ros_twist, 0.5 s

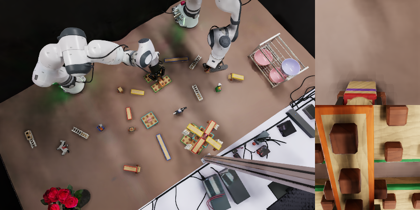R 317 37 46, 50 3 -87, -7 100 0, 32. L 440 405 49, 3 -1 -100, -32 -95 0, 31. Camera 724 -233 1329, -19 12 -97, 53 85 0

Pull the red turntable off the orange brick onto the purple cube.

right_twist: {linear: {x: 0.000, y: 0.000, z: 0.000}, angular: {x: 0.00, y: 0.00, z: 0.00}}
right_gripper: {position: 0.048}
left_twist: {linear: {x: -0.002, y: 0.002, z: 0.028}, angular: {x: 0.01, y: -0.03, z: 0.01}}
left_gripper: {position: 0.048}
